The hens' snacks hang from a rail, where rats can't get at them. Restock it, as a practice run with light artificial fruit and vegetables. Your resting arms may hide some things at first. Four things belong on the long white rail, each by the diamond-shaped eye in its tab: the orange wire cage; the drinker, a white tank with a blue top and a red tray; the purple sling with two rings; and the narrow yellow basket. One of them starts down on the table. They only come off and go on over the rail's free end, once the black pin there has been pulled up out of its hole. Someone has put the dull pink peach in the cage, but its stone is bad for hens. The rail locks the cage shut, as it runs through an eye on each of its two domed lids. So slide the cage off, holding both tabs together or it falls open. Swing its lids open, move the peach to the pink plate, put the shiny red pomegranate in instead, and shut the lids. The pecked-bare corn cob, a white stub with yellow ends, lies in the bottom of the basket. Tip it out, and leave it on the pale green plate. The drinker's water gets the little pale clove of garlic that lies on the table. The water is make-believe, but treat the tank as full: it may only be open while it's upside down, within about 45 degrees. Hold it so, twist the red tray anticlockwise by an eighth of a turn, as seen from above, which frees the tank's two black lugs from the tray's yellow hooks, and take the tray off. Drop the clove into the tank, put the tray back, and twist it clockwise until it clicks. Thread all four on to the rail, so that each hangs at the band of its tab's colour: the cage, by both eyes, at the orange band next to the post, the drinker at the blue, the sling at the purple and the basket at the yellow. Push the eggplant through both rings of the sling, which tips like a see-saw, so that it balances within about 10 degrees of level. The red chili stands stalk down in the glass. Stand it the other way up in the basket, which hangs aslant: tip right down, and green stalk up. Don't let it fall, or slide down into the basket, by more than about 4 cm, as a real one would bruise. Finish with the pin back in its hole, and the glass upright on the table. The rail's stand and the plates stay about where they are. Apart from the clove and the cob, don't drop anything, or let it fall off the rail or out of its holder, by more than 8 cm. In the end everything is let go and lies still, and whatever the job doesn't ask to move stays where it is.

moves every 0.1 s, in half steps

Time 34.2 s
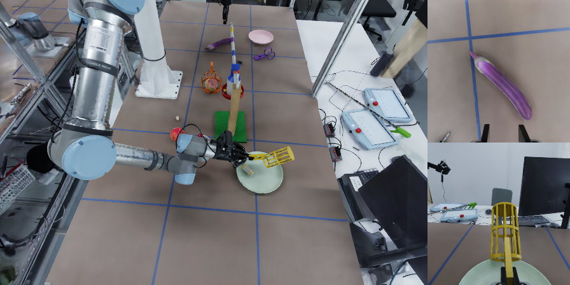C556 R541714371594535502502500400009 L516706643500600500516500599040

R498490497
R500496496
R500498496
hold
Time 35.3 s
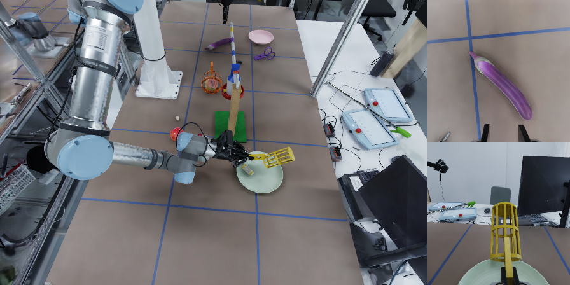C556 R541713370593536501501499400009 L516706643500600500516500599040

R490436480450482502491
R489422474426472505491
R486416469401464506491
R483412464386456508491
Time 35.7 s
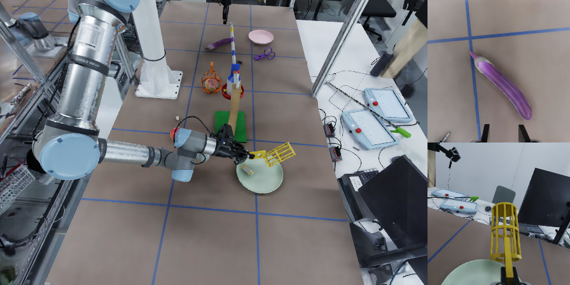C556 R540706367593537500509478403009 L516706643500600500516500599040

R478416452374452508491
R475420443371448510491
R472434430369446511491
R469446421367444512491
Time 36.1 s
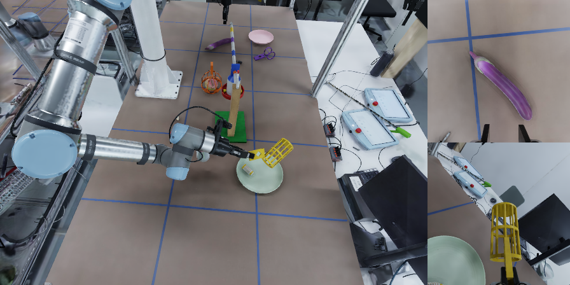C556 R537695360591541498531429436009 L516706643500600500516500599040

R465464411367442512491
R462476406367442512491
R460486403368440514491
R461494400369438516491
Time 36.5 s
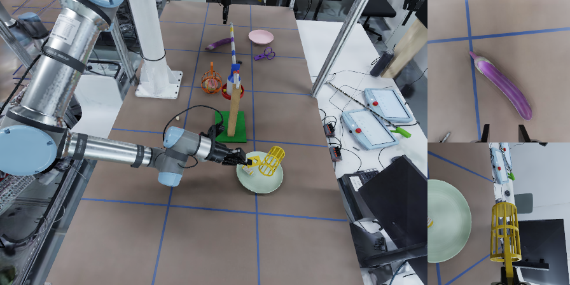C556 R532691349589545496544411492009 L516706643500600500516500599040

R460496398371436515491 L488494477500498500530
R460498398372436516491 L478488452500498500530
R459498397372434516491 L455476406500496500530
R459500397372432516491 L436464366500494500530
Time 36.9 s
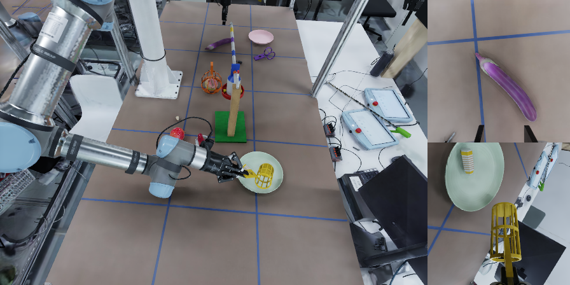C556 R528691337588548495544426550009 L514705638500600500515500599061

R460502395375430517491 L419456331500492500516
R460506395375428517491 L409450310500492500500
R464526393379428517491 L405450296500492500500
R468546393382428517491 L406450286500492500500
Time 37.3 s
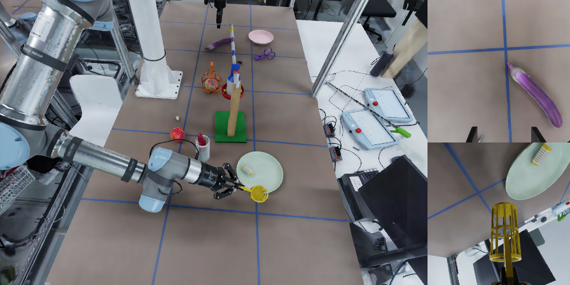C556 R523691325586551494530461587009 L505700619500600500513500599070

R477574404409444513491 L418456279500492500500
R484598419438462509491 L428462272500492500500
R492608444464478506491 L448472267500492500500
R496612467482488501491 L466480261500490500500
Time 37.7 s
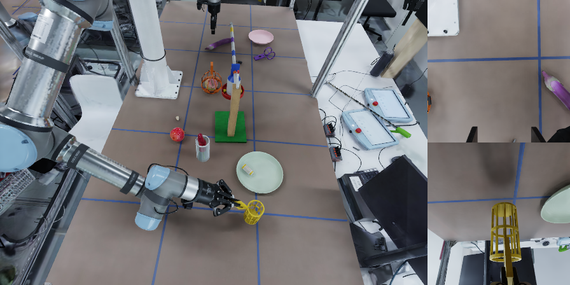C556 R520702313584554494510497599009 L495695589500600500509500600070

R500594484491494501491 L484490260500490500500
R500578493 L494496258500490500500
R502560499 L500502257500492500500
R501548502 L505506256500492500500
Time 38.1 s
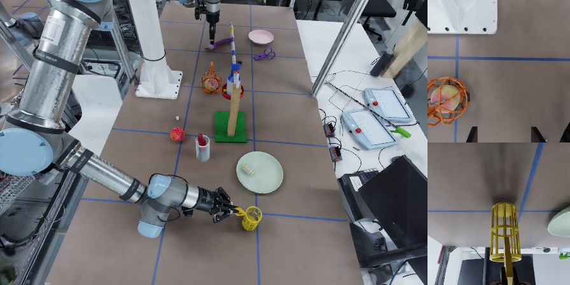C556 R520712312584554494508499600009 L494695563500600500505500600070

R501532502 L503516265500492500500
R502520503 L499526274500492500500
R502510503500500500531 L496530311500492500500
R502506503500500500531 L493530345
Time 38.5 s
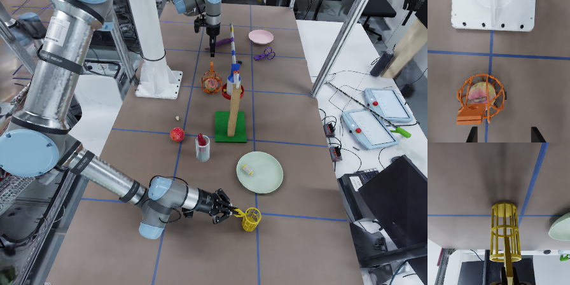C556 R520715312584554494508500600009 L495698533500600500501500600070

R502502503500500500531 L494522396
R503502501500500500531 L494514436
R503502501500500500522 L495508465
R503500501500500500506 L497504483
